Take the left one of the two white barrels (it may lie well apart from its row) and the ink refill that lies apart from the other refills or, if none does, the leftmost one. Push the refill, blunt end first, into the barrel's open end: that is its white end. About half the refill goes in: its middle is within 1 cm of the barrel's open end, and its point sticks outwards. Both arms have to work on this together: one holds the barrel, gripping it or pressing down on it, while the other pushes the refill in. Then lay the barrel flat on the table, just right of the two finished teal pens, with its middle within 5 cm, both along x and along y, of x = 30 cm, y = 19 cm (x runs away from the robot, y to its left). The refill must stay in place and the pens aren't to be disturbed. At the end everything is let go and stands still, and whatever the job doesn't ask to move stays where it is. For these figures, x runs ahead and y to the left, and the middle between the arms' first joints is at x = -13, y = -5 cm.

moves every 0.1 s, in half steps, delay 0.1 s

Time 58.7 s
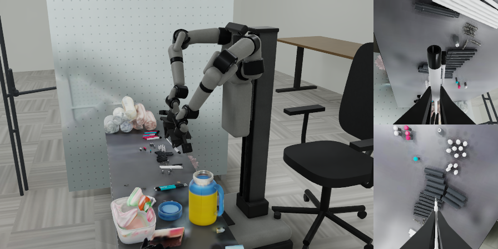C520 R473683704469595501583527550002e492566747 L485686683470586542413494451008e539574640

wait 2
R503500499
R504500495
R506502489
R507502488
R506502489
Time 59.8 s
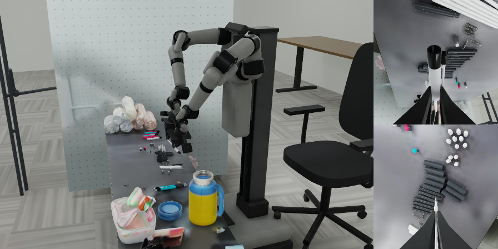C520 R475683701469595501583526550002e492568744 L485686683470586542413494451008e539574640

R506502489
R506504489
R505504491
R505502491
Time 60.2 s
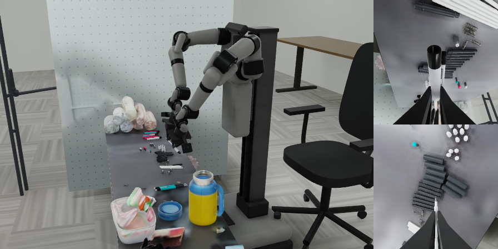C520 R476684699469595501583527550002e492569743 L485687683470586542413494451008e539574640

R506502489
R506502489
R506502489
R505502491
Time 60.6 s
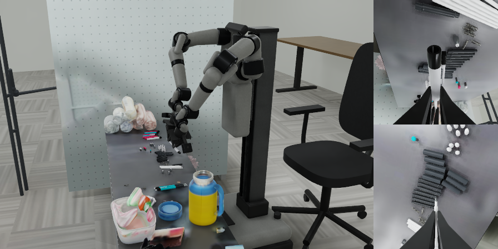C520 R477684697469595501583526550002e492569742 L485687683470586542413494451008e539574640

R506504489
R506504489
R505502491
R505502491
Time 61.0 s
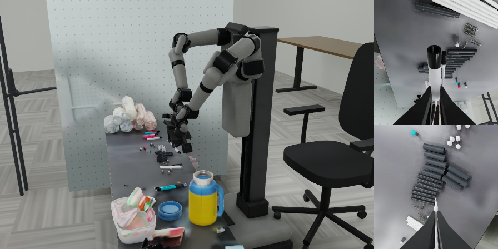C520 R478685695469595501583527550002e492570740 L485687683470586542413494451008e539574640

R505502491
R506502489
R505502493
hold
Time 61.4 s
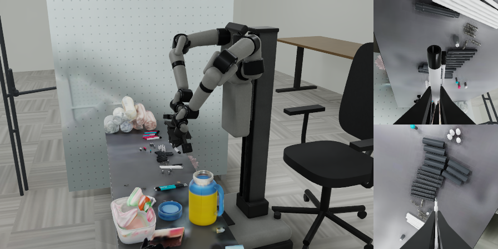C520 R479685693469595501583526550002e492571739 L485687683470586542413494451008e539574640

hold
hold
R499500502500500500522
R499500502500500500522
R499500502500500500514
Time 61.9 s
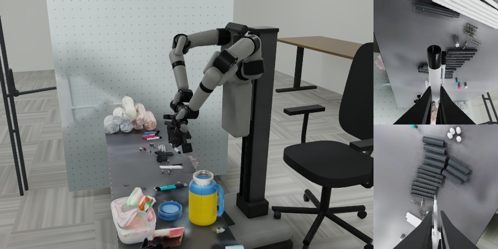C520 R479685693469595501583527550021e492571739 L485687683470586542413494451008e539574640

hold
hold
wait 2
R501480509
R502460518
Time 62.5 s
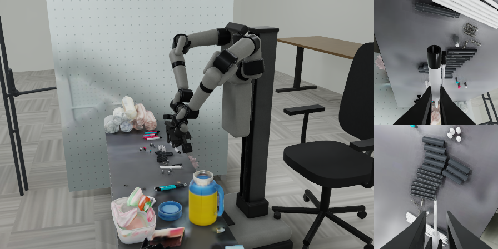C520 R480683694469595501582526550023e493569741 L485687683470586542413494451008e540574640

R486460533 L503500491
R471472543 L507502481
R477482540 L507502464500490500500
R483486534 L509504446501480498500
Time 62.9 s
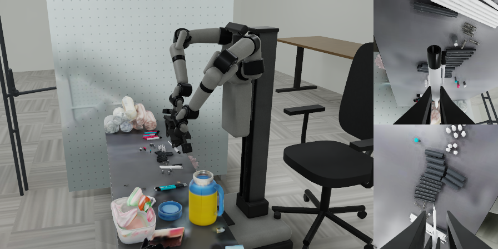C520 R477679701469595501583527549023e493564745 L484686681469585541414493449008e541574639

R491490512 L507504441500468496500
R495494507 L500502442500462496500
R499498504 L499502444500460494500
L498500448500460494500
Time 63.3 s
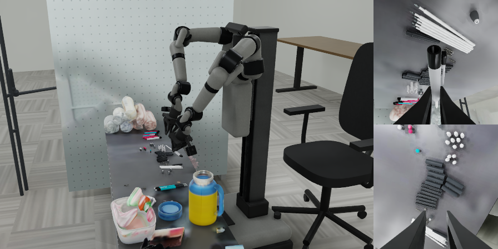C520 R476677702469595500583527549023e494563747 L485686669462587533429495430008e546573636

L495502449500460494500
L495504451502462494500e527510480
L495506449502460494500e527514480
L499508446500460494500
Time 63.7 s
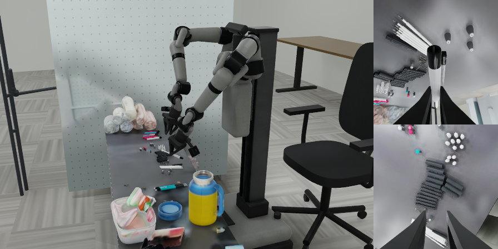C520 R476677702469595501583527549023e494562747 L481686659456587522451497413008e550574634

L500510449501460492500
L493508450500460494500
L490510445500460494500
L495514445501462492500
